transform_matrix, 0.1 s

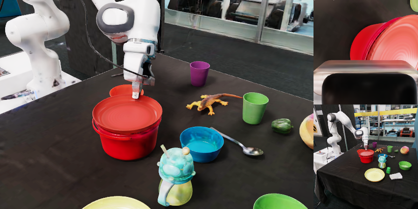R 562 -41 113, 24 -43 -87, 44 -75 49, 3. Camera 1103 -588 530, -56 66 -51, 76 65 1
matrix: 0.866 0.440 0.236 0.562 0.499 -0.749 -0.435 -0.041 -0.014 0.495 -0.869 0.113; gripper: 0.003

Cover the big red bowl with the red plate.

matrix: 0.866 0.439 0.237 0.562 0.499 -0.749 -0.436 -0.041 -0.014 0.496 -0.868 0.113; gripper: 0.026
